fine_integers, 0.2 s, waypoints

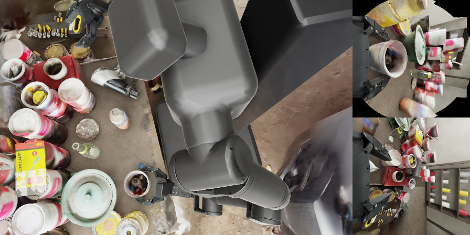R 375 -335 431, 80 20 -57, 27 -96 3, 108. L 250 222 160, 89 -29 -35, -31 -95 1, 106. Camera 75 241 1175, -5 -26 -96, -98 17 0
37463,-33473,43135,-26771,-3855,-14025,10800,25003,22151,16020,24121,-3731,16716,10580

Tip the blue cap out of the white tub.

37463,-33473,43135,-26771,-3855,-14025,10800,25122,20504,15740,24078,-3738,16773,6494
